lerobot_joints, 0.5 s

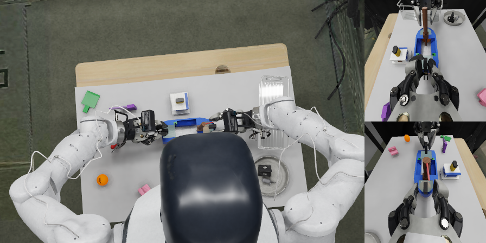R joints -39 -46 -7 -65 -71 -35 -41, 320 -95 100, -2 93 -37, 100 2 0, 36. L joints 51 -53 -13 -66 78 -37 32, 319 70 104, 1 -91 -41, -100 -2 1, 11. Camera 93 29 1625, 16 -1 -99, -9 -100 0
{"right_j1.pos": -38.5, "right_j2.pos": -46.1, "right_j3.pos": -6.7, "right_j4.pos": -64.6, "right_j5.pos": -70.9, "right_j6.pos": -34.8, "right_j7.pos": -40.6, "right_grip.pos": 30, "left_j1.pos": 50.8, "left_j2.pos": -52.6, "left_j3.pos": -12.6, "left_j4.pos": -65.8, "left_j5.pos": 77.8, "left_j6.pos": -36.7, "left_j7.pos": 31.9, "left_grip.pos": 9}

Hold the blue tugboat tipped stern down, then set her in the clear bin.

{"right_j1.pos": -38.6, "right_j2.pos": -46.1, "right_j3.pos": -6.7, "right_j4.pos": -64.6, "right_j5.pos": -70.8, "right_j6.pos": -34.8, "right_j7.pos": -40.6, "right_grip.pos": 26, "left_j1.pos": 50.9, "left_j2.pos": -53.4, "left_j3.pos": -12.2, "left_j4.pos": -63.7, "left_j5.pos": 78.6, "left_j6.pos": -36.5, "left_j7.pos": 34.5, "left_grip.pos": 0}
